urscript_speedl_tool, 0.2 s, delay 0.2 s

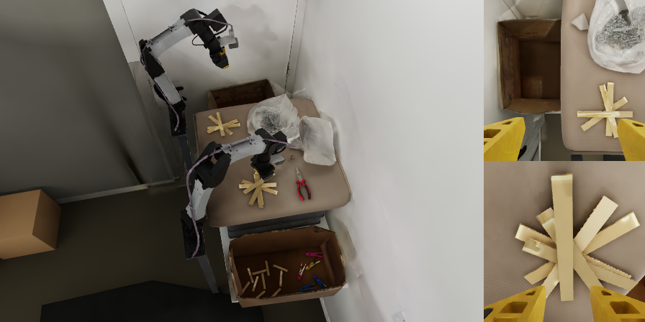R 80 1175 695, -1 100 -1, 57 0 -82, 32. L -80 957 1167, 46 89 7, 19 -1 -98, 72. Camera 1262, 0 84 54, 100 0 0

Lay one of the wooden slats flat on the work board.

speedl(in_tool([-0.022, -0.002, 0.124, -0.02, -0.10, -0.02]), a=5) # right
rq_move(169) # right
speedl(in_tool([-0.060, 0.062, 0.063, -0.30, -0.23, 0.50]), a=5) # left
rq_move(170) # left
